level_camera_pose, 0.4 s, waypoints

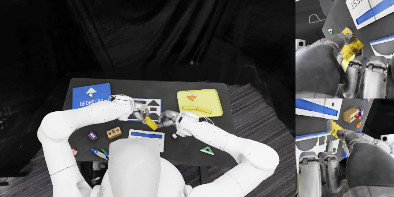R 66 996 309, -64 72 -28, -21 -51 -84, 21, tips -43 -82 197, -42 -109 196, -22 -77 99, -3 -78 93, 16 -85 82. L -8 998 326, 33 78 -53, 19 50 85, 9, tips -43 83 193, -45 99 192, -28 75 100, -8 77 94, 9 86 86. Camera 1154, 0 90 43, 100 0 0
R516749327436572472479449416021t500500500i500500500m500500500r500500500l500500500 L498750331533578447519550585009t500500500i500500500m500500500r500500500l500500500

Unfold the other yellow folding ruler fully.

R515750326436572473478449417020 L498750331533578447520550585000
